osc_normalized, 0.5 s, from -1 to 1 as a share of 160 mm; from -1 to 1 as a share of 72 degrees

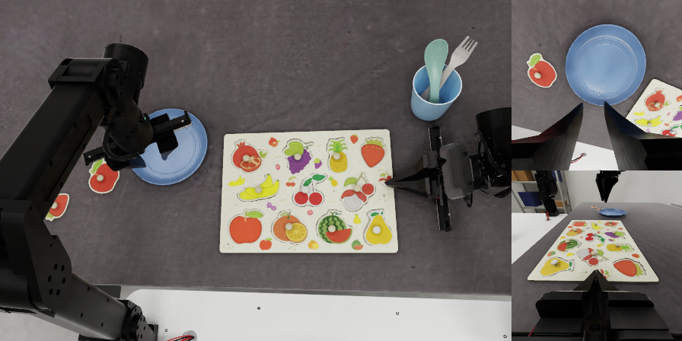R 266 -110 13, -3 93 -37, 100 3 0, 0. L 290 288 75, -3 1 -100, 39 -92 -3, 33. Camera -3 1 842, 33 14 -93, 4 -99 -13

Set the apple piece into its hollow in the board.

[-0.003, 0.001, 0.000, -0.004, -0.002, 0.000, 1.00, -0.054, 0.619, -0.139, -0.002, 0.001, 0.168, 0.22]
